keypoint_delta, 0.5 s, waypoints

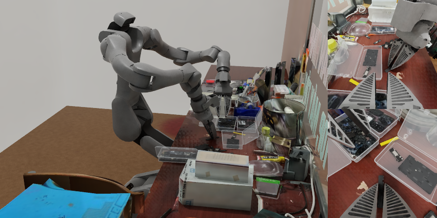R 247 779 1743, 37 90 21, 49 0 -87, 11. L 301 696 1823, -8 71 -70, -99 0 12, 29. Base. Camera 796, 0 34 94, 100 0 0

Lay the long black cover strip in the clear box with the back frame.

R497496501499502495494502502 L500500500495500501504500500 B500500500
